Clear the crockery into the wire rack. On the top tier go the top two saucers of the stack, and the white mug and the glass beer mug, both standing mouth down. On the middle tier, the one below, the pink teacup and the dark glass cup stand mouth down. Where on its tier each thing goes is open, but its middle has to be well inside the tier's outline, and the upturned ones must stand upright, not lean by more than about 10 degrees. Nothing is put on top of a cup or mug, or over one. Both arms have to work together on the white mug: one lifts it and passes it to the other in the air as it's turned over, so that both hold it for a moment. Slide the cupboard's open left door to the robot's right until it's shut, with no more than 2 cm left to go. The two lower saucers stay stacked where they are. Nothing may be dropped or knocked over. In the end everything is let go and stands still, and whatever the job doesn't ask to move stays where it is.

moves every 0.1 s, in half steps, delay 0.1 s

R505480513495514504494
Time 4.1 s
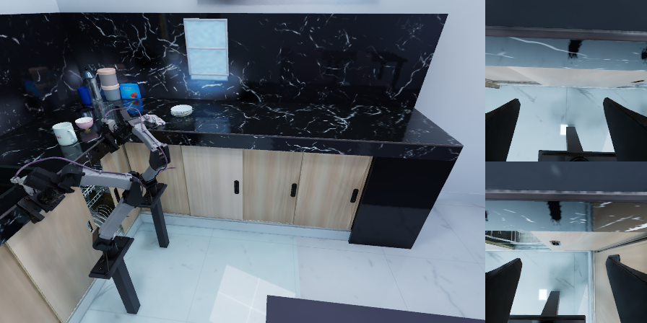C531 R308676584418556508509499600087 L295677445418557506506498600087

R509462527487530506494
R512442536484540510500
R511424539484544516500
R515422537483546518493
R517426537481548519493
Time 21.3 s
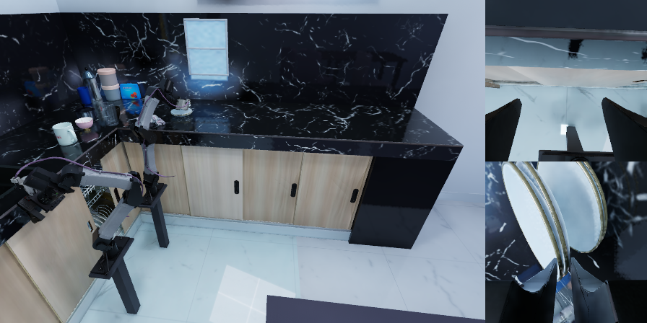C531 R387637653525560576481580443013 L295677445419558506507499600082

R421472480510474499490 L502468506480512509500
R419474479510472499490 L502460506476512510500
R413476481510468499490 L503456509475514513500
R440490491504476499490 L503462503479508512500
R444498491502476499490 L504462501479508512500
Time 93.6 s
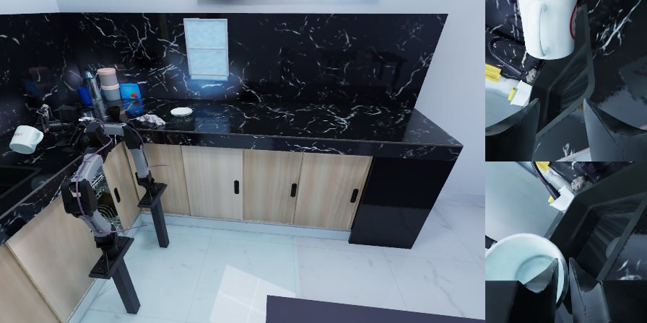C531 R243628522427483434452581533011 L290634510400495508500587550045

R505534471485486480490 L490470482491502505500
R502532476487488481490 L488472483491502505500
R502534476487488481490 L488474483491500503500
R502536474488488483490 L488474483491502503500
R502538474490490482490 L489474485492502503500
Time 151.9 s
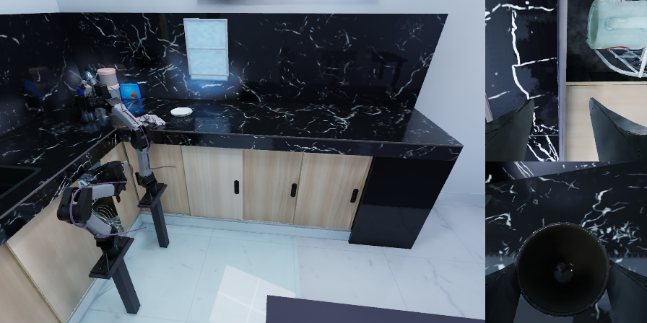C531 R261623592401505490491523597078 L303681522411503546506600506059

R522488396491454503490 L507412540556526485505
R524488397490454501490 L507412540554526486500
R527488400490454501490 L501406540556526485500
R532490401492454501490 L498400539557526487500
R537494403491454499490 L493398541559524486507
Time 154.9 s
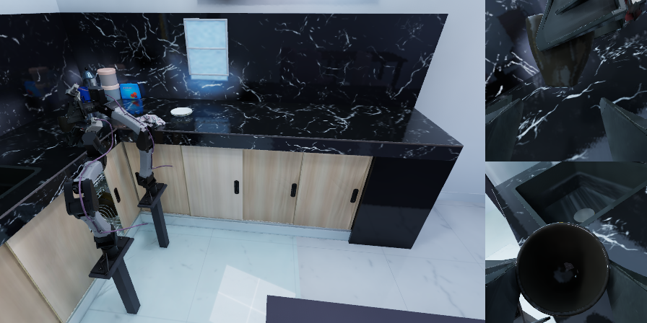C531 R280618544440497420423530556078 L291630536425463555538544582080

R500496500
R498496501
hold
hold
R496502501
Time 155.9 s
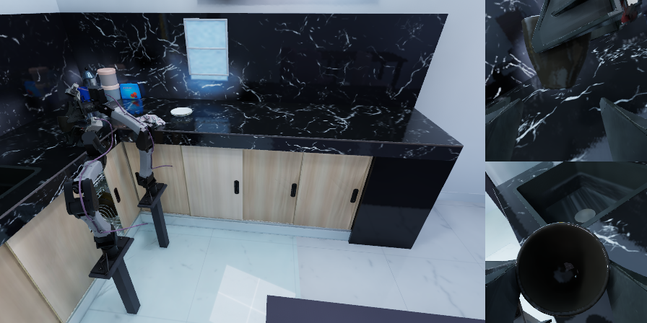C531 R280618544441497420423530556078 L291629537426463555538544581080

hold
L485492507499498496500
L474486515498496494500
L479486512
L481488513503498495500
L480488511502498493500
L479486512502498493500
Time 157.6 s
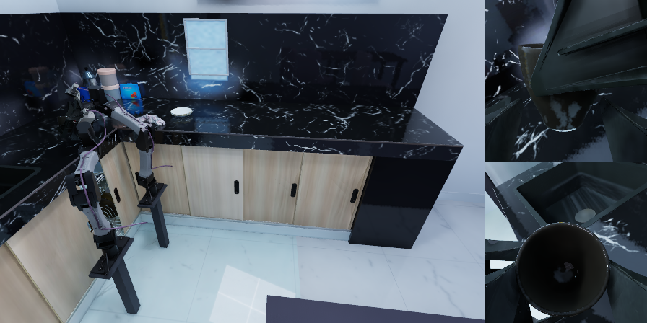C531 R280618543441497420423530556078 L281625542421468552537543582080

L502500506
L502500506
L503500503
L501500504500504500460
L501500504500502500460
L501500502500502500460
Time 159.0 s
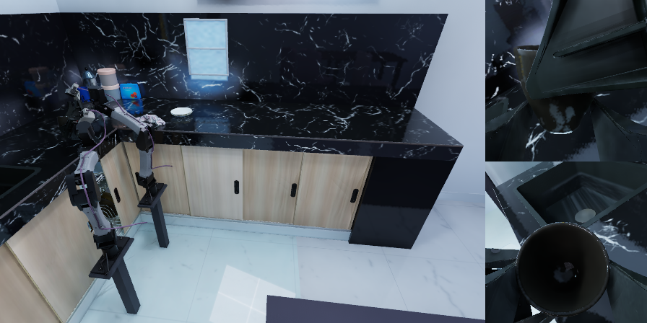C531 R280618543441497420423530556078 L281625543421468553538543582059

R500500500500500500507
R500500500500500500506
hold
L501496497
L501496497
R505490515 L501496497
R510478530 L501496497
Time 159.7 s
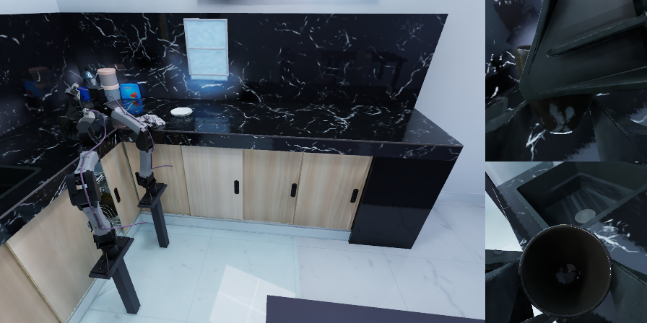C531 R280617544441497420423530556084 L281625543421469553538543582059

R514468540 L501496497
R516468541 L501496497
R516472541499496496500 L501496497
R516474541498496494500 L501496497
R515476526497500499500 L522514514494508500490
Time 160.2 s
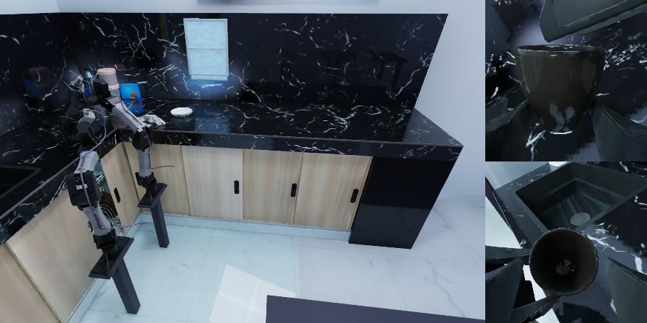C531 R283610552439496421423527558084 L281625543421469553538543582059

R516480509499504503500 L540532531487516500490
R516482499499510503500 L553548543482522498490
R515486499499510503500 L544544536485518499490
R516478499502516512500 L547552533483518499490
R517474501503520516500 L550558529480518498490
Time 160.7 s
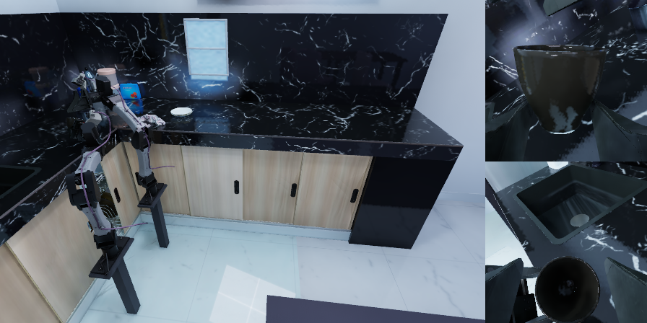C531 R285607554438495422424527559084 L287630549426473562546548575059

R515472501503522516500 L558566535476522498490
R514472504504526518500 L562568534477522500490
R511472509504528518500 L562568527477522500490
R509474508504526518500 L553556518481516500490
R519470506505528520494 L549556513481514500490
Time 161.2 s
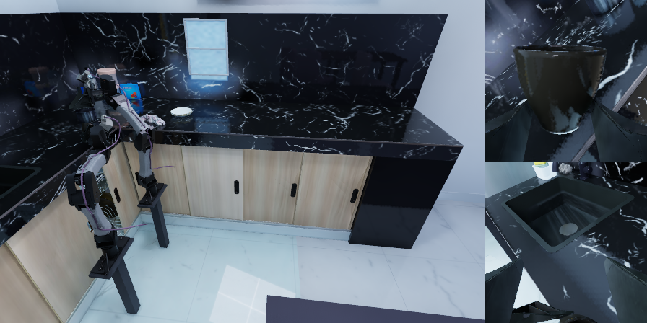C531 R289602553431491428428519567084 L298642557435485575556556560059

R527466504505530521494 L548562511479514501490
R533462504506532523500 L549574509473514503490
R537458504507534527500 L547580507472512503490
R538460506505536526500 L541580503472510503490
R535464511504536524500 L537580498472508503490
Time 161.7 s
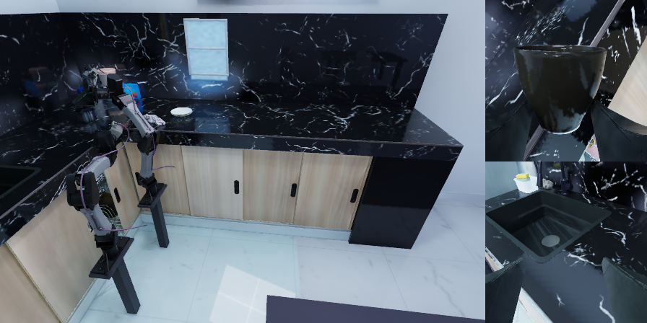C531 R297595552421483441439506579079 L308656561443499582563564544059

R533470516503538522500 L531582492470506506490
R530476519500538519500 L528584488470504506490
R525480525499538517500 L521586480469502508490
R523484530499540515500 L514588474467498509490
R517492537498540511493 L504586467466494512490
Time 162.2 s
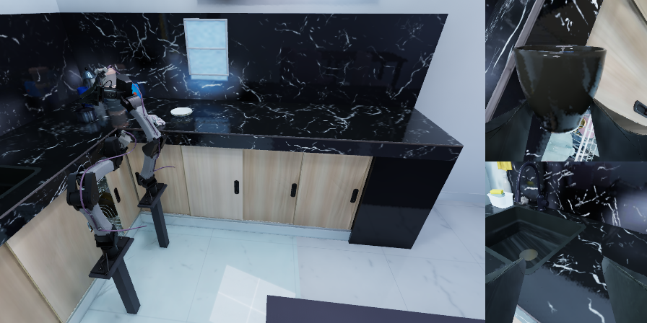C531 R305590552414474455454498589079 L313671561448513584564571529059

R509496539499538509493 L499574465468490513490
R500500542497534505500 L492562465473488513490
R495500535499526503500 L492540471480490511490
R498502530499522503500 L488538470482488510490
R498504526498518501500 L488536470483488512490
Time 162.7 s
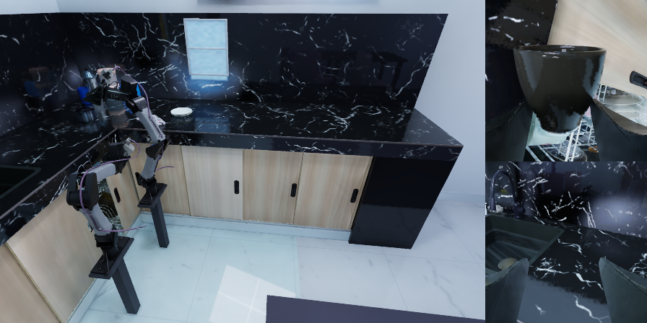C531 R308589556409470470470498595073 L314682558445524580561577518059

R500506523498516501500 L487540468480488511490
R499510522497514499500 L490540470480490511490
R497512522497514499500 L490536472484490510490
R491514524497514497500 L491534473484490510490
R489516525496514495500 L491534473484490510490
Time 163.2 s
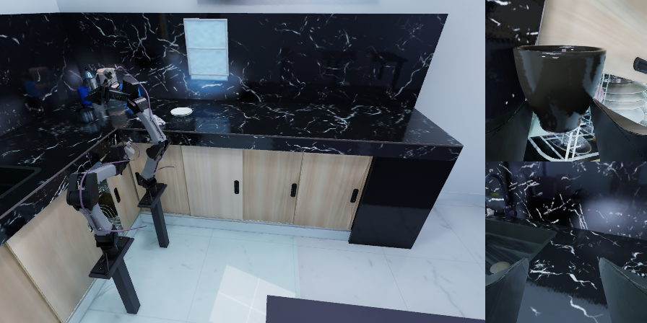C531 R310589557408469475475497597073 L312686555442528577558580515059

R487516525496514495500 L491534473484490510490
R489512523499512496500 L492532475484492510490
R491510518499510498500 L493528479486492509490
R492512513499508496500 L494524483490494508490
R492512515499508496500 L496524482490494508490
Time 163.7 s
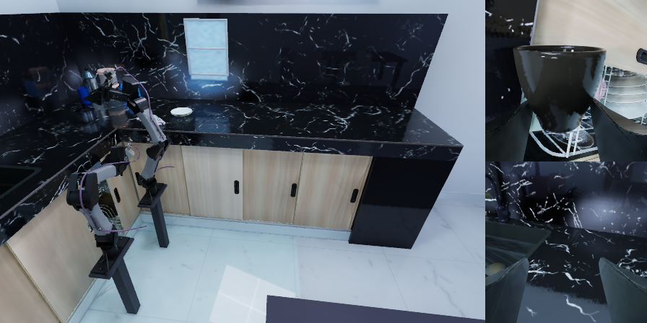C531 R309590559407469479479499598073 L311687554440529575556582514059

R492508513499508498500 L497524484490494508490
R494506508 L497520484492494507490
R494506508 L496514489493496504490
R496506506 L496506493
R498506501 L499502496
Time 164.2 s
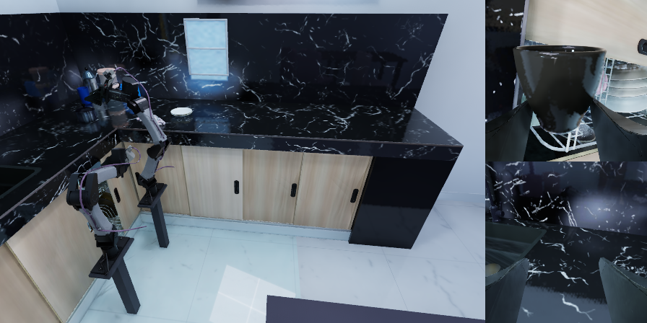C531 R308590561406470482482499598073 L311690552438530572554583511059

hold
hold
R497508516497508497500 L490520482488492508490
R494516532496518495500 L480538465475486515490
R486528545494524489500 L466544448467478522490
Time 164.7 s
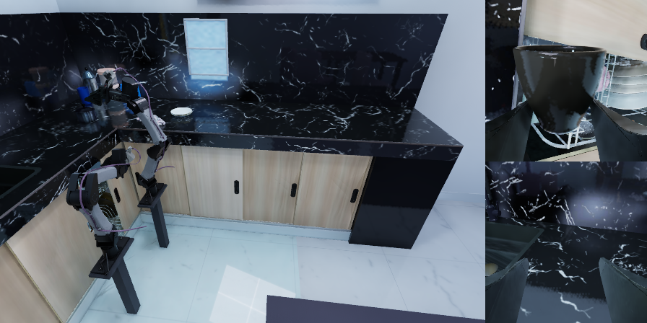C531 R308591562405471485485500599073 L310692550436531570552585510059

R483530554494528489500 L459538442464474525490
R479532562494532487493 L457528443463472529490
R478534565494530487493 L457520441462470532490
R474534568494530487500 L461514441460472532490
R471540571492530484500 L466510444460472532490
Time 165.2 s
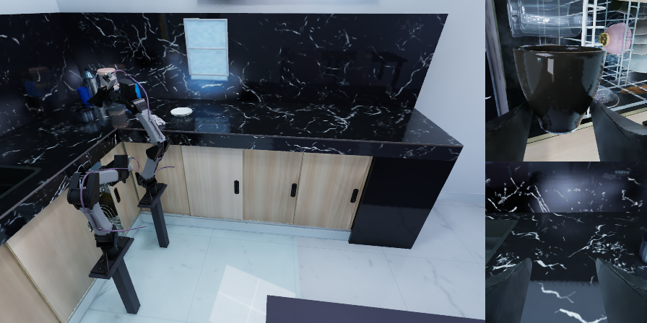C531 R305599574402480506505506600066 L304698540420532551535594495059

R469544572492528482500 L471506446458474531490
R469546576492528482500 L474506450456474532490
R469548578492528482500 L480504454456476532490
R473550575491528480500 L485504456454478533490
R478548573492528482500 L490506463451480531490
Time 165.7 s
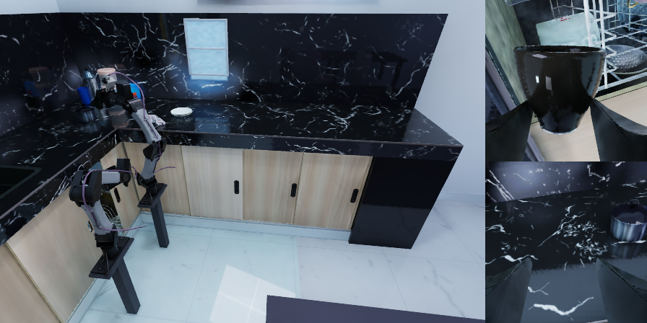C531 R301607585403492524523509597066 L300700532410527534520595477059

R483548575494528481500 L496508470451484529490
R493546574494528481500 L501512478450486527490
R501546571494528483500 L504516482450488526490
R508542567495528485493 L506520485450490526490
R514542565495528485493 L506524487449492524490
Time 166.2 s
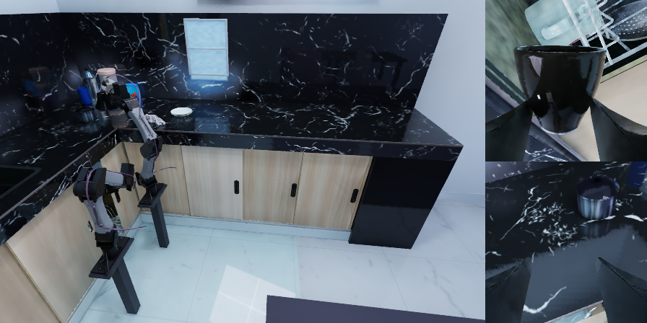C531 R300617599409506542543510590065 L300703528404520520508586449059

R522536560495530485500 L507526489448494522490
R528536558495530485500 L507528489450494519490
R538530555498532488500 L506528492453494516490
R545524550499532490500 L506528494455496515490
R551524544499532490500 L506528494458496514490
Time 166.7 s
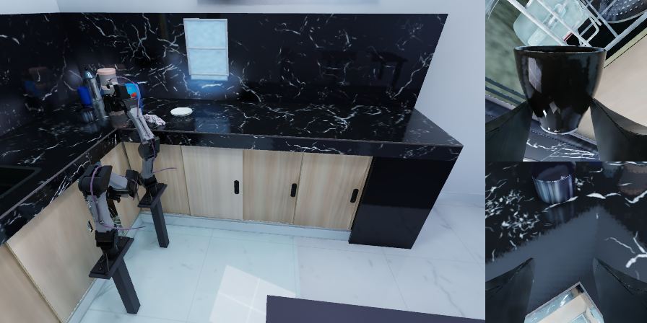C531 R306625611423517561563508577060 L301710527402515513500565424059

R555518538501532491500 L506528494458496514490
R564512527502532493500 L504530492458496514490
R570508519504532492500 L506530492460498514490
R548500511503520497500 L504518492470498512490
R543500509503518497500 L504516494474498511490
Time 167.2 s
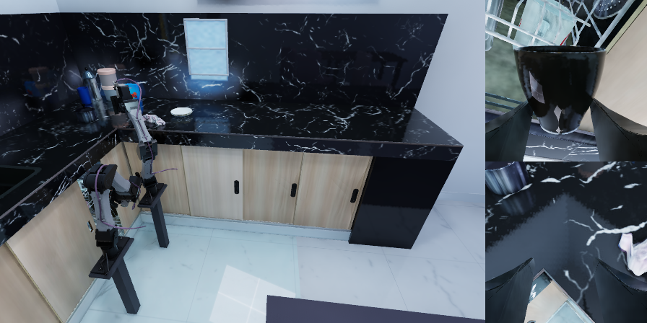C531 R319628617439521576579504562060 L303717527401513510496545411059

R541504507503518497500 L504514494474498511490
R540506505503518497500 L504518492472498512490
R528502503501512497500 L502512493480498509490
R524500502501512497500 L502510493480496509490
R522498501502510499500 L502508493482496508490
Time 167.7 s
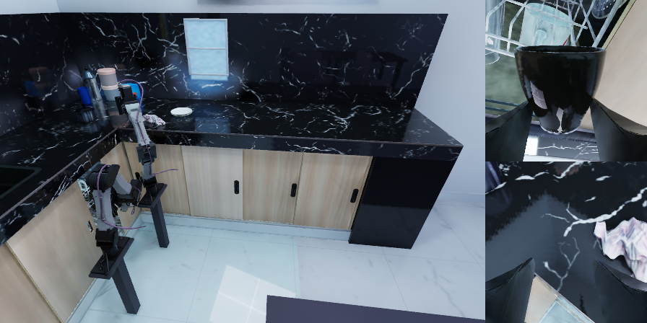C531 R326629617447521582584502554060 L303720527401511510495534406059

R523496500502510499500 L503508495486496509490
R522498501502510499500 L502502499494498508490
R520498502502508499500 L502502499494498508490
R520498502502508499500 L503504497490498508490
R517500501502508499500 L501508491484498508490
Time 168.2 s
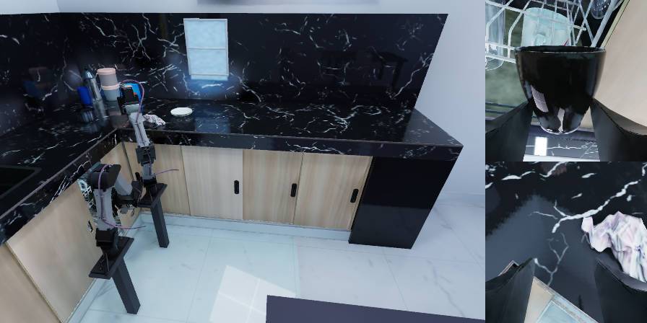C531 R330629617453520586588500548060 L303722527401511509494529404059

R508500499 L501506491487498506490
R504500501 L502504493490496508490
L503502495492496507490
L501500496496496508490
L501492502506498506490
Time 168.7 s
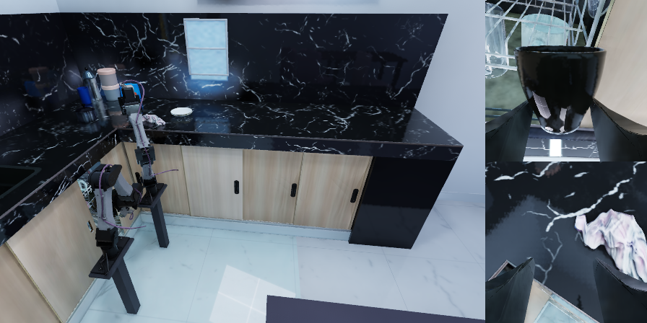C531 R332629617456520587589500545060 L303724526401511509494519402059

L501490502506498506490
L501494497497498505490
L501498496495498504490
hold
hold
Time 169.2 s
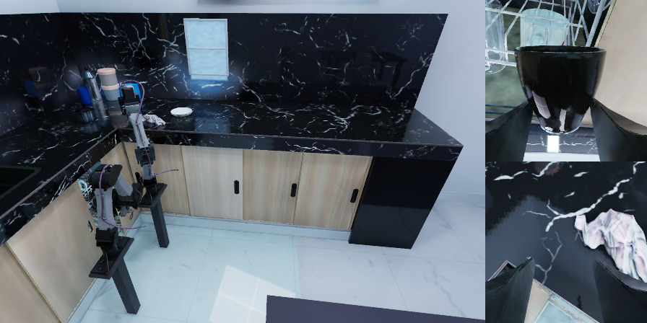C531 R332629617456520587589500545060 L303723526401508508494521402059

hold
hold
L483512512503494497490
L467522520503490495490
L455530524504488494490
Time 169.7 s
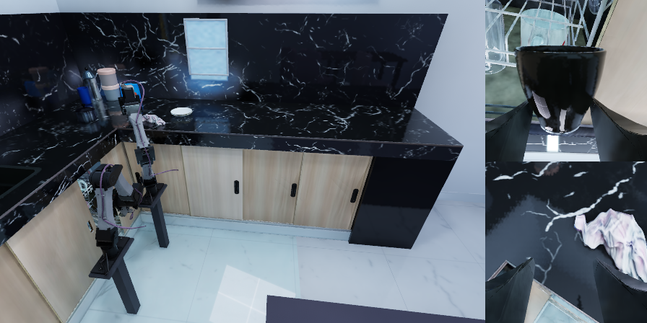C531 R332629617456520588589500545060 L303723527401507507495522402059

L448532522502486493490
L449534524495488491490
L447536524497488491490
L443538519499490490490
L441538518501490491490
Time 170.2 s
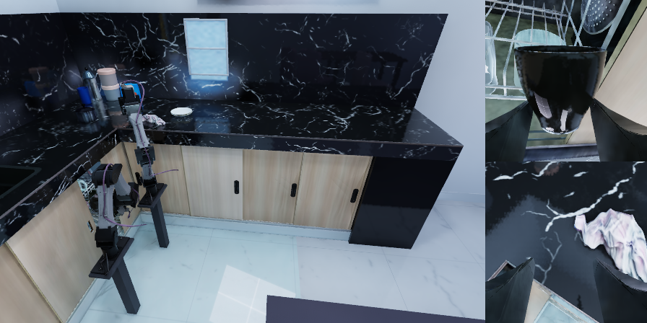C531 R332629617456520588589500545060 L294730530400509496506526404059

L443536517497490491490
L444534517495492491490
L440530516499490492490
L434530512499490492490
L427530510504488494490
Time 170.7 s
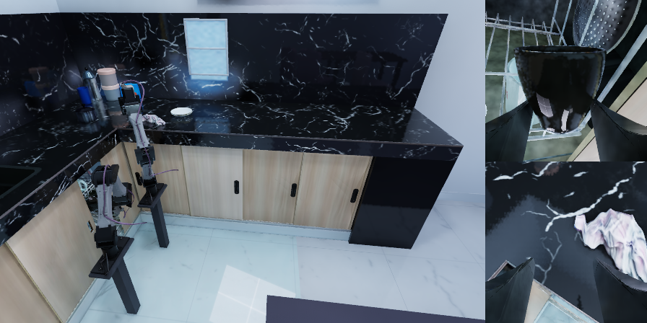C531 R332629617456520588589500545060 L283736532401511487515529406059

L424532507504488494490
L425528504504488494490
L431524502505490496490
L442514503510492499490
L451508504508494499490
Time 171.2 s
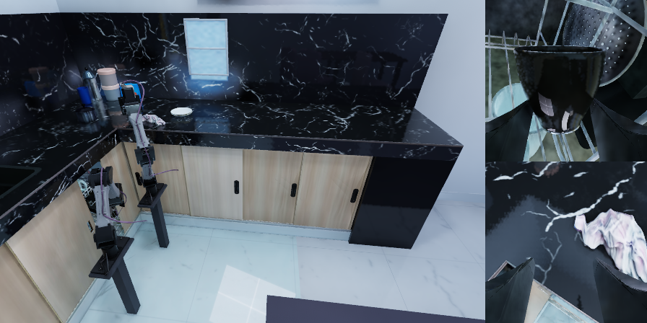C531 R332629617456520588589500545060 L268741531404511475527536411059

L458500506511496502490
L460496507516496503490
L465496508513498502490
L468496507514498504490
L468500507516500503490
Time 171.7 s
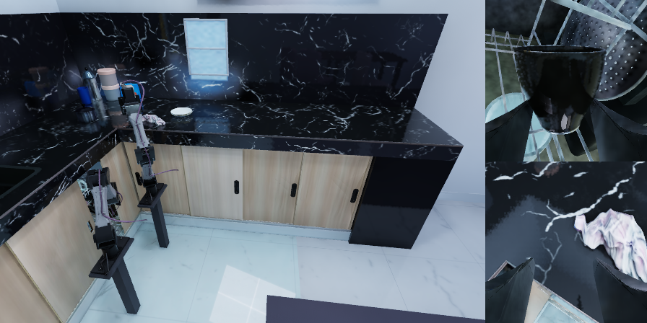C531 R332629617456520588589500545060 L263740531404509472529547416059

L470504506513500502490
L472504505511502501490
L473508507510504499490
L473510509508506497490
L472514512508506497490
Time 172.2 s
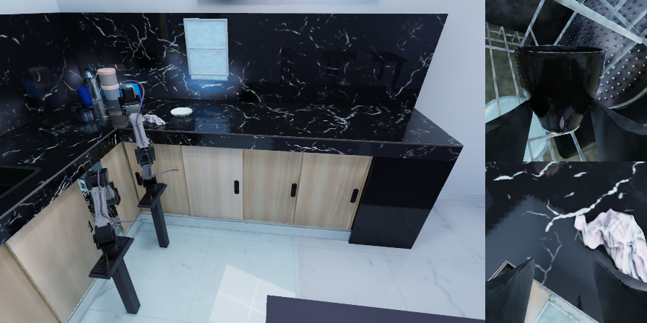C531 R332629617456520588589500545060 L260740531405508471529555422059

L474512511505508496490
L479508512503508495490
L483504512501508496490
L485504511501506496490
L485504511501506496490
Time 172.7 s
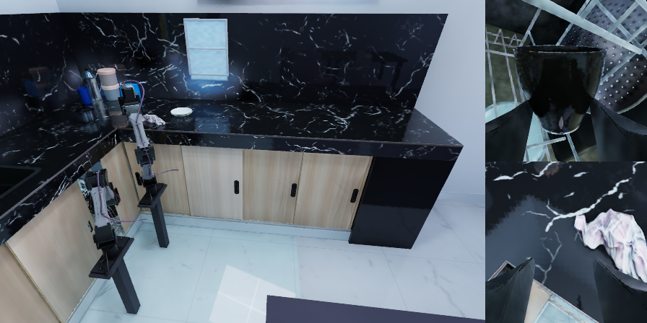C531 R332629617456520588589500545060 L259741531405508471528557423059

L485502511501506496490
L486504509501506496490
L491504505
L495502504
hold
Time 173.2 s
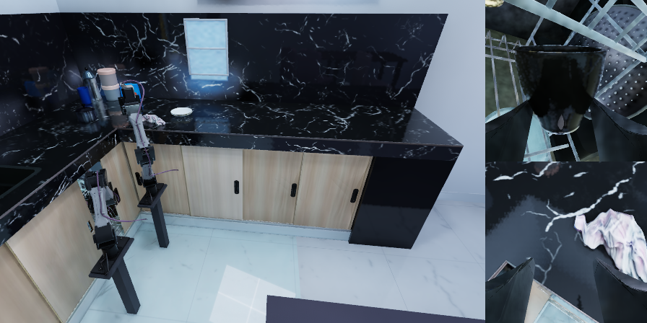C531 R332629617456520588589500545060 L257742532404510473528557423059

hold
hold
hold
L493506498
L487512500502502499490
L483520499501502497490
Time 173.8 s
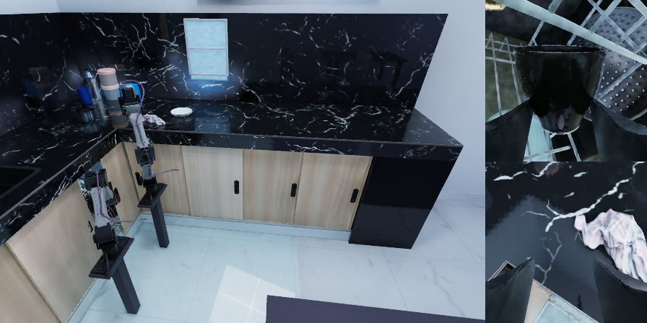C531 R332629617456520588589500545060 L256742533404511474527557422059

L483526499500504494490
L482524502500504494490
L482522504500506494490
L486520503500506494490
L489518504495504491490
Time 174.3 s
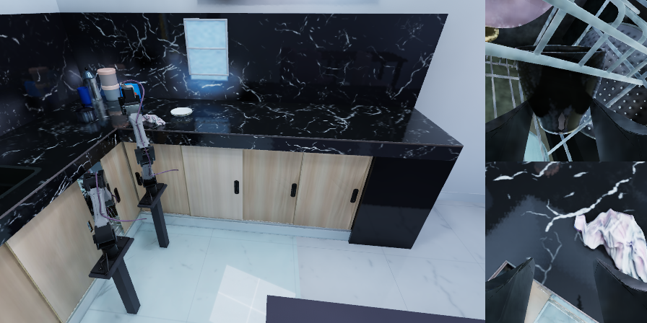C531 R332629617456520588589500545060 L253746533404514476528555421059

L492516503493504492490
L494510502494504494490
L496508499494502494490
L496508499490502491490
L496504501493502492490
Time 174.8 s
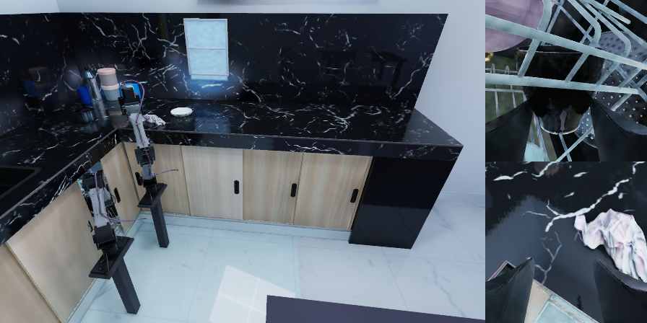C531 R332629617456520588589500545060 L251749533405519477529546416059

L495498504496504493490
L496494506500504494490
L496492506500504494490
L497490510500506494490
L498486513503506495490
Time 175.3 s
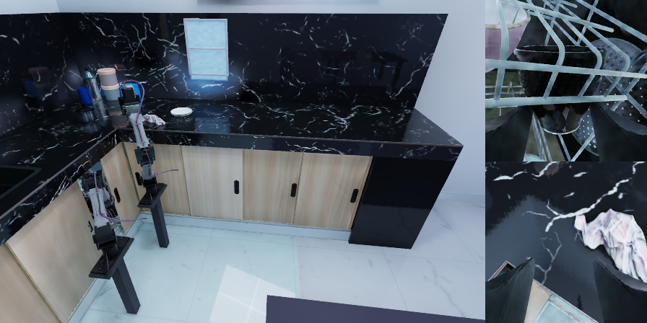C531 R332629617456520588589500545060 L251752532406524477531536412059

L499484517502508493490
L498486518503510490490
L499486517506510494490
L499486517507508496490
L499484511506504498490
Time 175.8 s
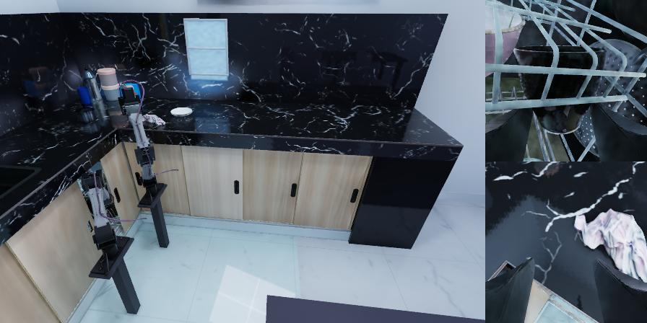C531 R332629617456520588589500545060 L250753532406526477531532410059

L500482506504502499490
L501482502502500499490
L499482498500498500490
L499482498
L501482497
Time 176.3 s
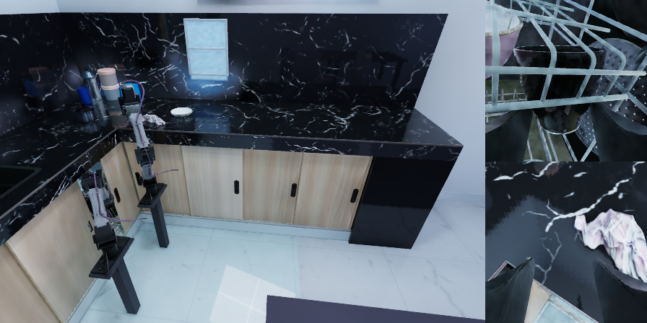C531 R332629617456520588589500545060 L250753532407527476532528409059

L501482497505498503490
L501482497
L499482498505498503490
L501482497506498504490
L501482497506500504490
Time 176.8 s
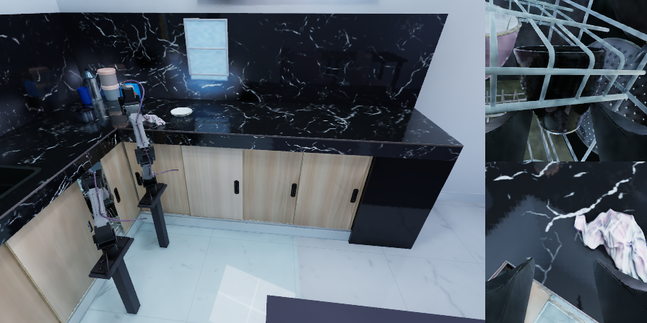C531 R332629617456520588589500545060 L250753532407527476532528409059

L501482497505500503490
L501484497
L501488497
L499492498
L499492498
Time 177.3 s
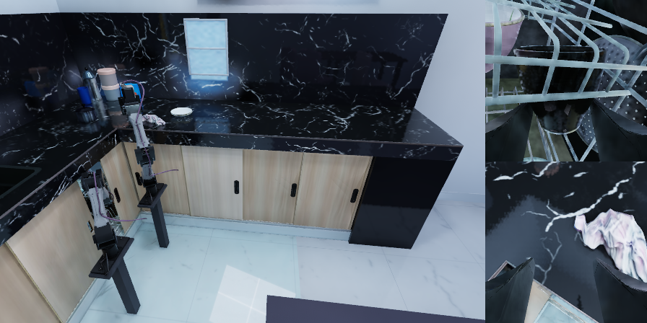C531 R332629617456520588589500545060 L250752533407527476531530410059

L499494498
L499494498
L499496498
L497496499
L497498497
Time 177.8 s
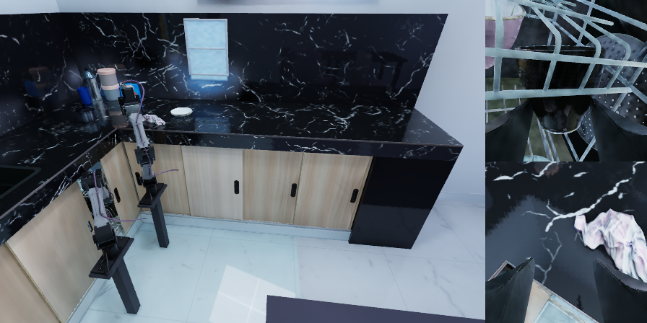C531 R332629617456520588589500545060 L251751533407527477531530410059

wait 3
L499500504504502501490
L499500511508504499490
L499502515509508497490
L498504520511510496490
L498504518509508497490
L499504515505506496490
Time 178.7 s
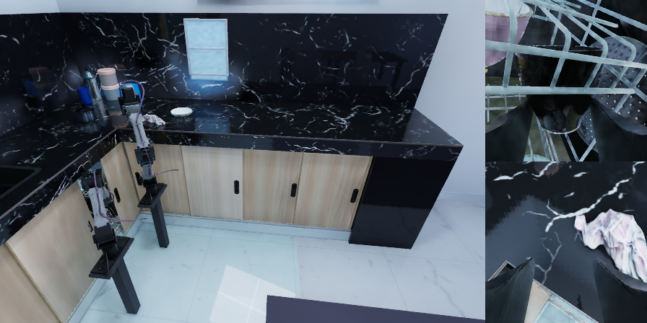C531 R332629617456520588589500545060 L251751534406528480529533410059

L498504511506506498490
L499502511504504499490
L499502503499500498490
L499500496496498499490
L497500492494494502490
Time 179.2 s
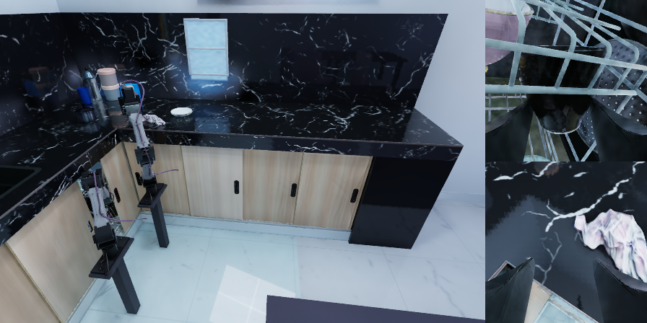C531 R332629617456520588589500545060 L251751534406528481529534410059

L497500492494494502490
L497500492494496502490
L496500495
L496500495
L496502495
L496500495
L496502495
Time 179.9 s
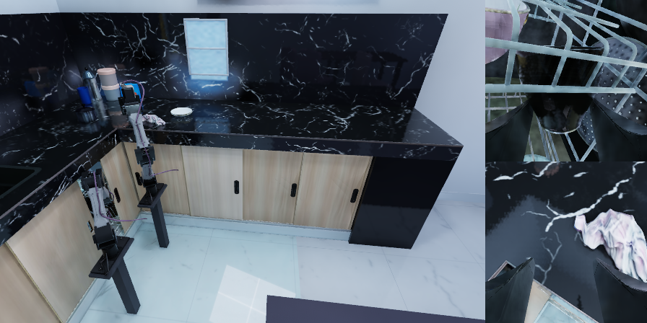C531 R332629617456520588589500545060 L251751534406528480529533410058

L497502497
L497504497
L497504499
L497504499
L497504499
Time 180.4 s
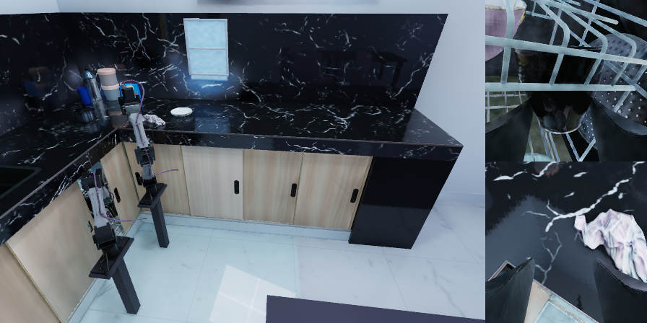C531 R332629617456520588589500545060 L251750533406527479530532410058

L497506499
L496506495498496501490
L496506489494492502490
L497506491494494502490
L499508490496496501490
L499512492
L497514492
L497514492
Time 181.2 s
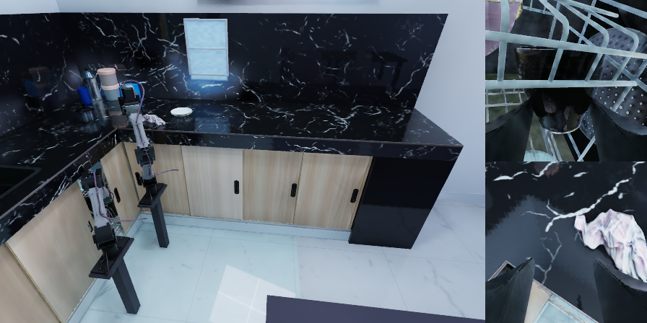C531 R332629617456520588589500545060 L251749533406525476531531410058

L497514492
L497514492
L497514492
L500512494
L499506496
